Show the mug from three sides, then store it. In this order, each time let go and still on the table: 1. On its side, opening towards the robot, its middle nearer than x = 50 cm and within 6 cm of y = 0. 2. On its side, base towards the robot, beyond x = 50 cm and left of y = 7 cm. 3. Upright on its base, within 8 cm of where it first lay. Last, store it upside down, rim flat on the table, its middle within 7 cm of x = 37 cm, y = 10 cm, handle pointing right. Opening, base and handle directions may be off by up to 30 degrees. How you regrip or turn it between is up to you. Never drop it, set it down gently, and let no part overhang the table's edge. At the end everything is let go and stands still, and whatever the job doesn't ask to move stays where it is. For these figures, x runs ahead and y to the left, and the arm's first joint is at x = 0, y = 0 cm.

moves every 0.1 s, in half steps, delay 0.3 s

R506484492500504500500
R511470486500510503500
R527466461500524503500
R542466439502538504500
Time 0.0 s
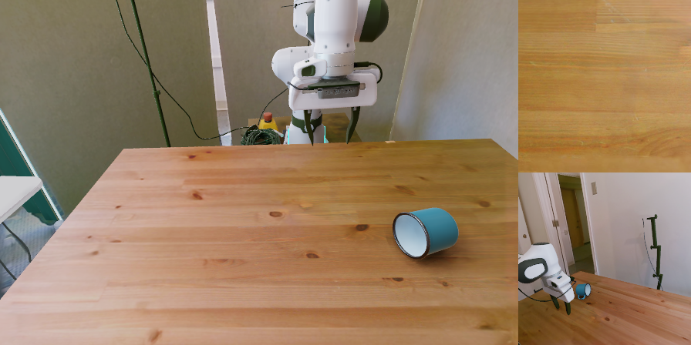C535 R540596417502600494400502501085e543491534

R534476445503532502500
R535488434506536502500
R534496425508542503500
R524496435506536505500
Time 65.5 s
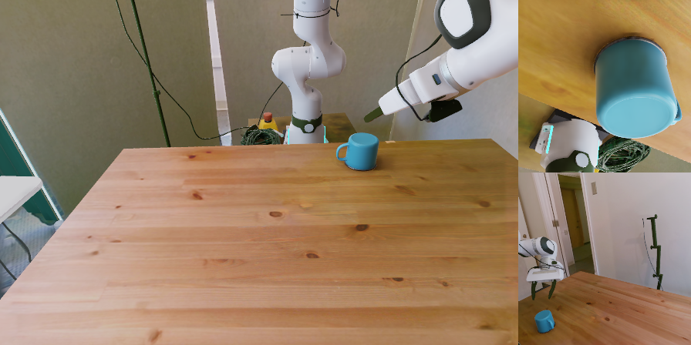C535 R570582427459567562417500444084e547501482

hold
hold
hold
hold
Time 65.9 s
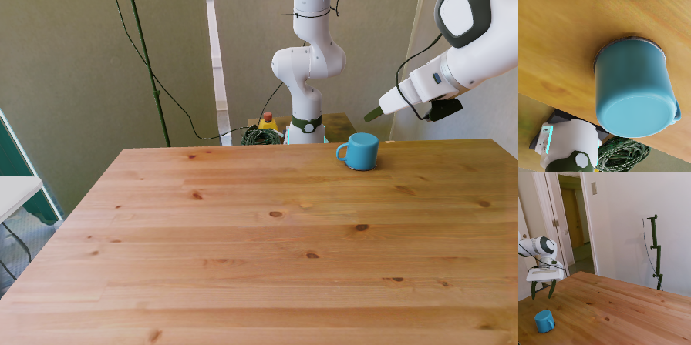C535 R570582427459567561417500444084e547501483

done
